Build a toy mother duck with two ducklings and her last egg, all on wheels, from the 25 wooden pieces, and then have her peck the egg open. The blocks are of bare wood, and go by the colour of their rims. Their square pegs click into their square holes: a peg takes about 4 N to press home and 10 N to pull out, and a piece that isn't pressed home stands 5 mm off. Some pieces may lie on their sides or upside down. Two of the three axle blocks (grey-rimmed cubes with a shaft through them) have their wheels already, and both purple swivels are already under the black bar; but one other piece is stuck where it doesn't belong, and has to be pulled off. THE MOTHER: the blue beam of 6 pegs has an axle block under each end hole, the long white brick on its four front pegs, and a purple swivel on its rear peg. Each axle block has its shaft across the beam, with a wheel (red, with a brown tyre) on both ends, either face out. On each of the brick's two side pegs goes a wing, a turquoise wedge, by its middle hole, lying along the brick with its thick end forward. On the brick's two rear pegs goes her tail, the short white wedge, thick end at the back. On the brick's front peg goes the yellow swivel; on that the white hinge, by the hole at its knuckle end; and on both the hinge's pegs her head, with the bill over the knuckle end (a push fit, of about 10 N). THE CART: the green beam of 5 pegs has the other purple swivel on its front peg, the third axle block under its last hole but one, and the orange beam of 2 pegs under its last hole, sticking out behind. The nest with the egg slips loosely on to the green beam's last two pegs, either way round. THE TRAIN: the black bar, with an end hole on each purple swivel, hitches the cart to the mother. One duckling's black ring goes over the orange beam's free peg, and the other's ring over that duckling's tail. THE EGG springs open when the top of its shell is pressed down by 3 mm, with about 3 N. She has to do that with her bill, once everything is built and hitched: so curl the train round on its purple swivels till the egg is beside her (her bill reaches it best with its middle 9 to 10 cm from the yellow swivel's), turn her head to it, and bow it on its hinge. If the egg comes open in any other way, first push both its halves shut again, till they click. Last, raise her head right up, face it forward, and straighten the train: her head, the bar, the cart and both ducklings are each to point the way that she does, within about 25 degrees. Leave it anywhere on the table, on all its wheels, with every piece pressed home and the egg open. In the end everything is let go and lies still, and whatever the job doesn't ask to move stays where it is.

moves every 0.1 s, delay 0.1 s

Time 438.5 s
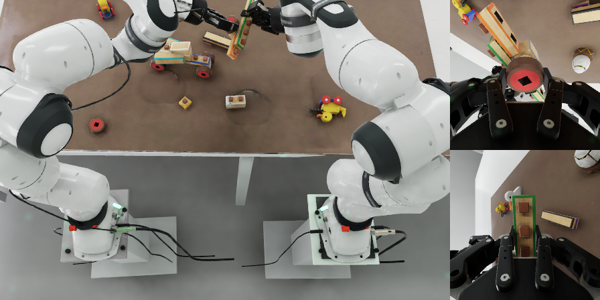C569 R516739450429551549556583494032e585658318 L508736442575564517448540576052e406660332

R507502502 L488486497
R509503503 L487489495
R508504503 L487489495
R508504503 L487490495
R507504502 L487490496
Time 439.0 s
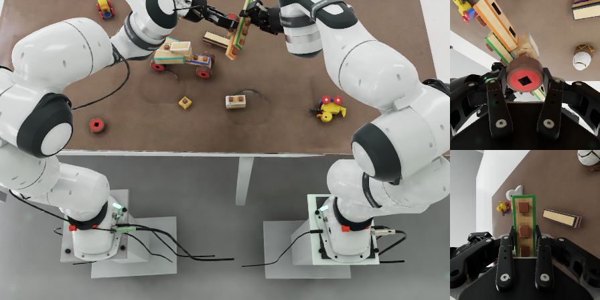C569 R516739450429551549556583494032e585658317 L507735442575564517449540576052e406660332

R505503502 L490491496
R503502501 L494494496
L497499496
L498503496
L499505498
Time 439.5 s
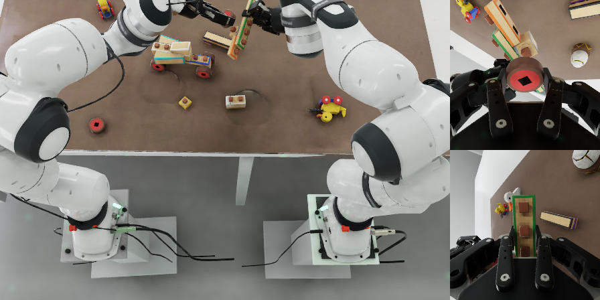C569 R517739451430551550556582494032e585658317 L505731442574565516448540576052e405660329

L500504499
hold
hold
hold
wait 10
L502502501501501499490
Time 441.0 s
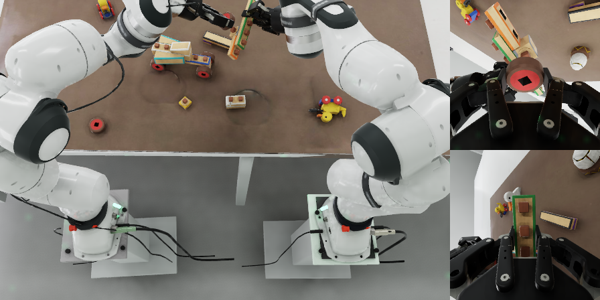C569 R517739450430551550557582494032e584658317 L504733441574566516448540576052e405660329

L502505500
L503507500501501498490
L504510500501502498490
L504512500501502497490
L505513501501502497490
L506514502501501496490
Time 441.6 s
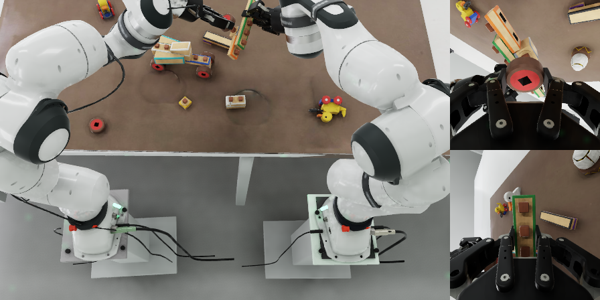C569 R517739451430551550557582494032e584658317 L504734440574566516449538577052e405660329

L507514503500501496490
L507513503500501496490
L507511504500501496490
L506508504500500496490
L506507504500500496490
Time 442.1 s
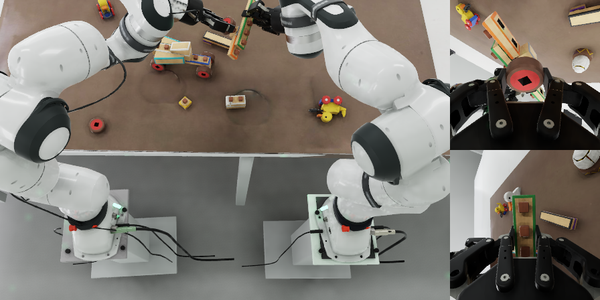C569 R517739451430551550557582494032e584658317 L505736440574565515450538578052e405660329

L506506504500500497490
L506506504500500497490
L505506504
L504504503
L503502503
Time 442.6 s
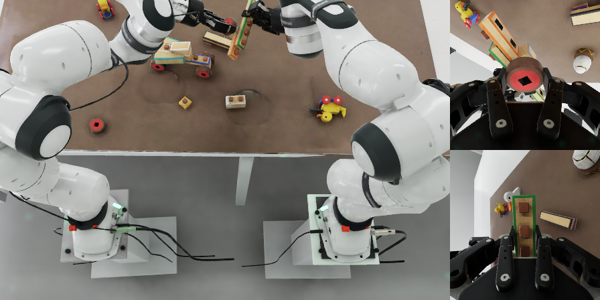C569 R517739450430551550557582494032e584658317 L506738440576563516451539578052e405660331

L502498502
L502496502
L501496501
L501497501
hold
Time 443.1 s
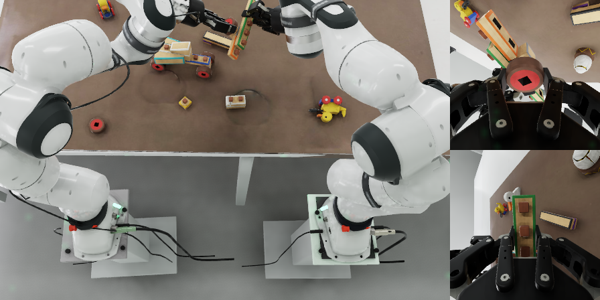C569 R517740450431552550557582495032e584658317 L506738441576563516451540578052e405660332

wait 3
L499501499
L499502498
L499502498
L499502498
L499502498
L500502498
L500502498
L500502498
L499502499
L499502499
hold
L500501500
